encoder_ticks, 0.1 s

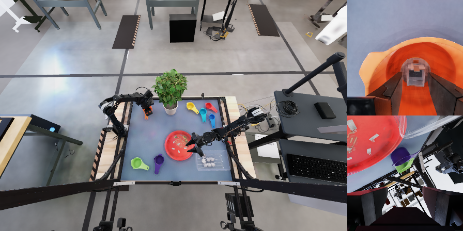R joints 20 84 28 34 0 32, -140 -84 140, -32 87 -38, -86 -10 49, 52. L joints 49 100 54 -37 -1 21, 238 262 24, 10 -8 -99, -87 -48 -5, 26. Camera -301 19 1035, 43 0 -90, 0 -100 0
2280,2999,2361,2436,2053,2414,52,2611,3190,2664,1627,2035,2288,26

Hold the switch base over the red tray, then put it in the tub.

2280,2999,2361,2436,2053,2414,52,2610,3200,2657,1645,2034,2287,26
